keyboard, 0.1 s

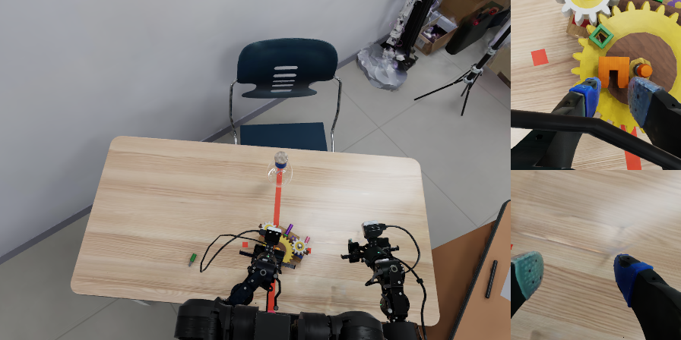R 329 1099 300, -10 77 63, 99 0 16, 50. L 57 1142 276, 14 85 50, 97 0 -26, 21. Camera 1249, 1 90 44, 100 -1 0

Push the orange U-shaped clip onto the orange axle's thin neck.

L> x21
